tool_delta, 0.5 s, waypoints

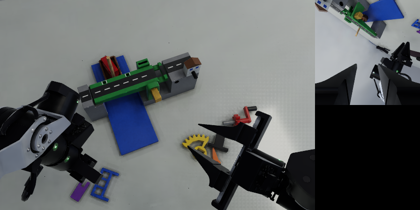R 73 415 128, -74 35 58, -43 42 -80, 41. L -174 552 112, 5 100 2, -85 3 53, 34. Camera 636, 0 91 42, 100 0 0

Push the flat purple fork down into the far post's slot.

R502507493496499496501 L525494522500503494501
